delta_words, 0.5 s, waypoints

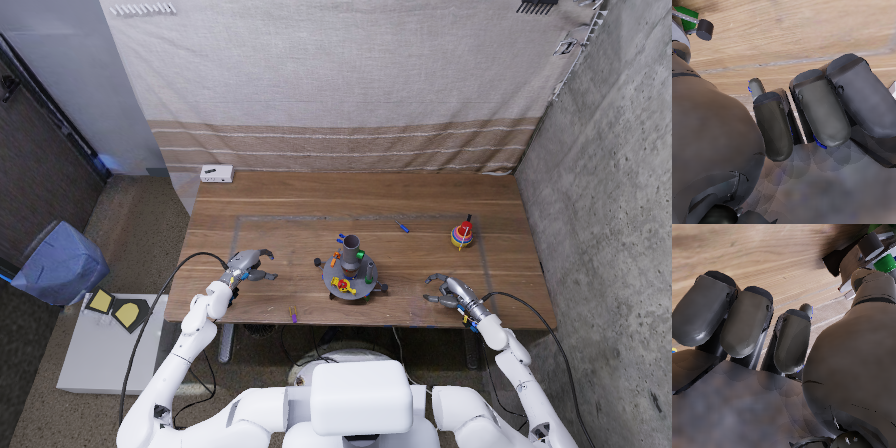R 306 1283 536, -80 58 16, -27 -10 -96, 46, tips -54 -137 234, -52 -191 234, -22 -142 136, 2 -144 130, 17 -149 127. L -240 1194 584, 45 89 8, -28 5 96, 58, tips -79 136 216, -78 204 217, -40 150 120, -16 154 117, 1 158 112. Camera 1402, -1 84 54, 100 2 0

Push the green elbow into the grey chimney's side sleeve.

R right 189 down 42 near 63 tipnear 9 cw 20 tipright 28 open 3t500499500i500500500r500500500 L right 0 open 2t500500500i500499500l500500500
